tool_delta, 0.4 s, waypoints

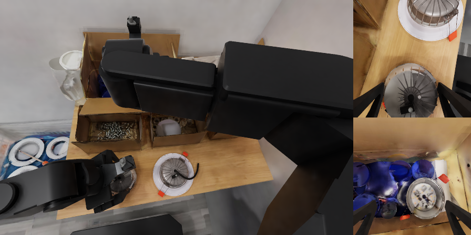R -47 334 320, 5 82 57, 99 -11 7, 99. L -85 468 71, 47 86 21, 38 2 -93, 77. Camera 503, 12 86 50, 99 -14 0

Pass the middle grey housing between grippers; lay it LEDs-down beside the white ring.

R504504501499499502501 L492504512498499499460
